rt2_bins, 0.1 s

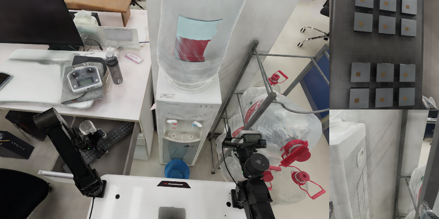R 245 -290 166, 100 1 -5, 1 -100 0, 88. L 252 402 -146, 33 -31 -89, -68 -73 0, 87. Camera -124 3 838, 56 4 -83, 7 -100 0

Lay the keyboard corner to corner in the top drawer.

0 128 128 128 128 128 128 0 129 129 141 128 127 128 0
